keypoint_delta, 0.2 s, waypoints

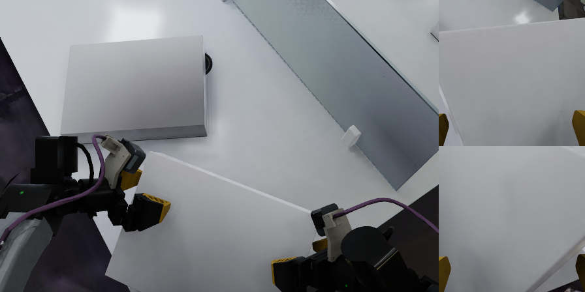R 78 742 94, -65 67 36, 76 53 37, 93. L -179 740 212, 78 59 21, 55 -48 -68, 93. Camera 901, -7 93 37, 100 8 0

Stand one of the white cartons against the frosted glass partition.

R493464501492476501480483514 L508473494505470477534479491
